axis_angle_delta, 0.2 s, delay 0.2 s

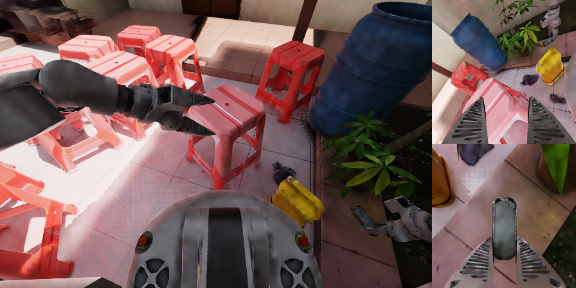R 235 -630 103, 22 -2 -98, 31 -95 9, 47. L 442 42 522, 43 -69 -58, -82 -3 -57, 90. Base. Head 0 50. Camera 40 26 881, 64 0 -77, 0 -100 0

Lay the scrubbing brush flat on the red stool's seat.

right position: 1.0 2.1 5.0; rotation: -0.52 -0.52 0.68 6.1; gripper: 0.2
left position: -0.3 -0.4 -0.6; rotation: 0.41 0.78 0.46 0.3; gripper: 8.9
